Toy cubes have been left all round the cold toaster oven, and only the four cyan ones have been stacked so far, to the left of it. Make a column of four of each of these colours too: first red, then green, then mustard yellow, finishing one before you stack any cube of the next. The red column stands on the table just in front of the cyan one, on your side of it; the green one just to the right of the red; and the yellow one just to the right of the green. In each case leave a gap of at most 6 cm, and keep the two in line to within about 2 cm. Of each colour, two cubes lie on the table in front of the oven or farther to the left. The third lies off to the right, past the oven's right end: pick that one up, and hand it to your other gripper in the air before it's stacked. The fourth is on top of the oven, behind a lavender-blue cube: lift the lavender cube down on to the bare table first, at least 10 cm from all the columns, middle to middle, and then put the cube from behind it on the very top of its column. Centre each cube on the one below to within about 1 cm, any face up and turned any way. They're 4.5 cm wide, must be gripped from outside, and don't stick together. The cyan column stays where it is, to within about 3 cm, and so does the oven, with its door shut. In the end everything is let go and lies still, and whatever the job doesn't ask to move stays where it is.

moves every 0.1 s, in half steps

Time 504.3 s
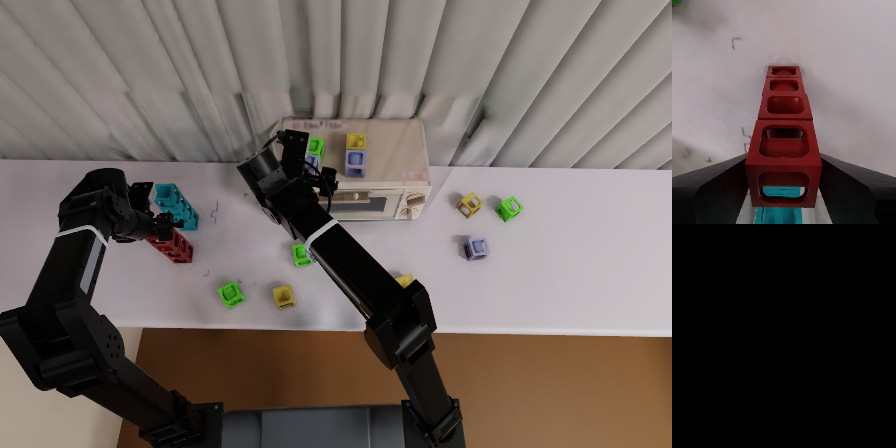C566 R482676361515561578402499520083 L397705334500597525400501496045

hold
hold
R501520510 L500500500500500500520
R503538520 L500500500500500500520
R506550528 L500500500500500500516
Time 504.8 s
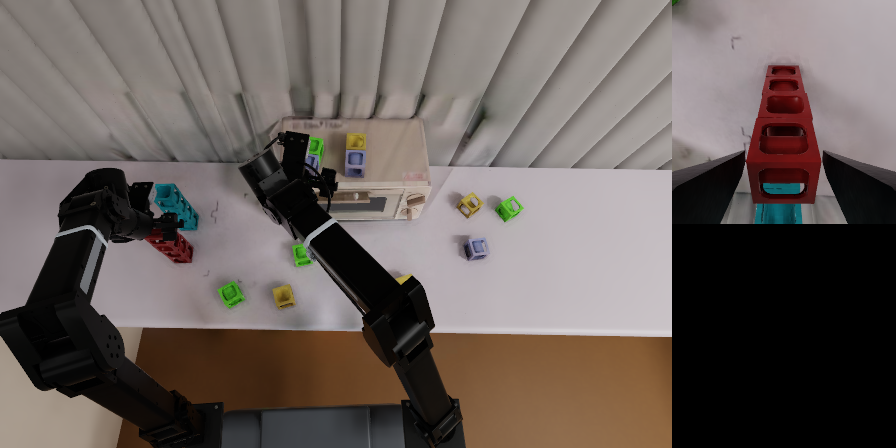C566 R482680363516561578402500520083 L397705334500597526400501496062

R506550530
R503538526500498500460 L500476500
R501532520500496500460 L500450500
R499518512500496502460 L502440494498504504500
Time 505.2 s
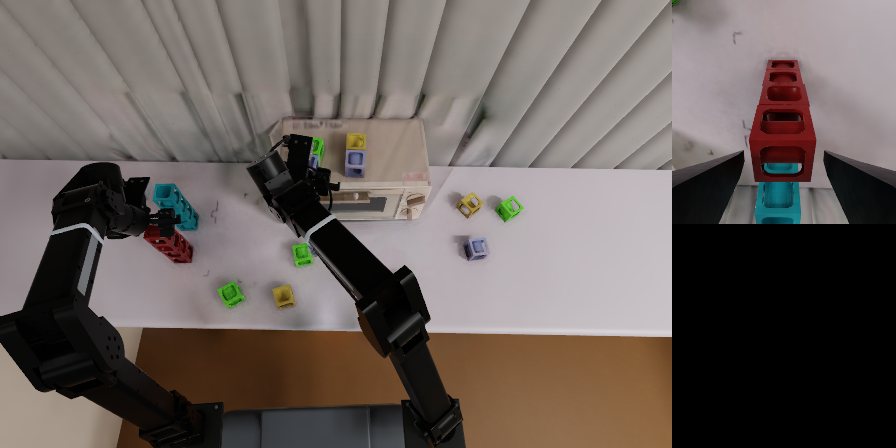C566 R484687367516560578402500520048 L397699334499596526400500496063

R500508506500498502474 L507446484494508506500
R498504502498498502481 L522464463487516511521
R498504502498498500481 L537474446485522513521
R498504502498498500481 L548492439483528513512
